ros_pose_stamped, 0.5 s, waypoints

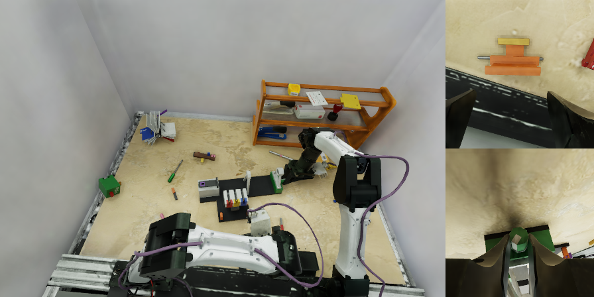R 392 -186 27, -22 20 -96, -96 -21 18, 21. L 79 -48 92, 48 16 -87, 30 -95 -1, 88. Camera -83 53 819, 62 4 -79, 8 -100 2
right_pose: {position: {x: 0.3921, y: -0.1860, z: 0.0270}, orientation: {x: -0.764, y: 0.628, z: 0.149, w: 0.006}}
right_gripper: {position: 0.0207}
left_pose: {position: {x: 0.0793, y: -0.0484, z: 0.0920}, orientation: {x: -0.954, y: -0.148, z: -0.256, w: 0.044}}
left_gripper: {position: 0.0878}

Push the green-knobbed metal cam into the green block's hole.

right_pose: {position: {x: 0.3922, y: -0.1860, z: 0.0271}, orientation: {x: -0.765, y: 0.627, z: 0.149, w: 0.007}}
right_gripper: {position: 0.0341}
left_pose: {position: {x: 0.0800, y: -0.0480, z: 0.0923}, orientation: {x: -0.954, y: -0.148, z: -0.258, w: 0.044}}
left_gripper: {position: 0.0882}
